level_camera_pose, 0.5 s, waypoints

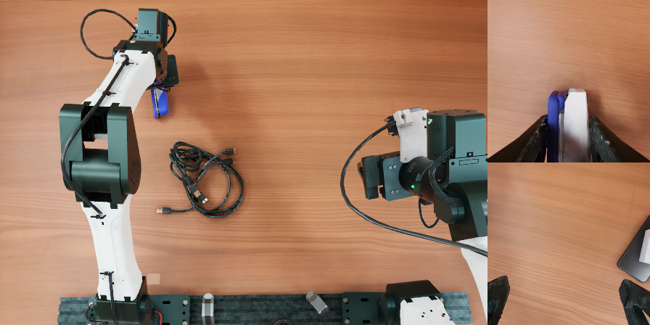R 228 669 221, -17 86 49, 97 7 21, 87. L -228 862 503, -19 91 36, 97 13 19, 29. Camera 888, -2 95 32, 100 2 0
R557667305483586549597507521087 L443716376481591536597513519029

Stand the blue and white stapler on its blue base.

R550667310459576551591532525079 L451701372492592538596497527000
